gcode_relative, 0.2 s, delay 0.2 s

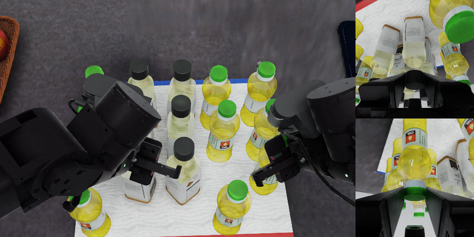R 289 -149 192, 53 30 -80, -49 87 0, 27. L 275 69 198, 50 -18 -85, 35 94 0, 30. Camera -2 2 760, 51 0 -86, 1 -100 0

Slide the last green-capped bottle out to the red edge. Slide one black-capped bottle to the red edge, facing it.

T1 G91 G1 X-19.0 Y0.6 Z-0.2 A0.0 B-0.2 C-0.4 S15.9
T2 G91 G1 X-11.6 Y-3.1 Z-0.6 A-0.3 B0.0 C-7.7 S15.6
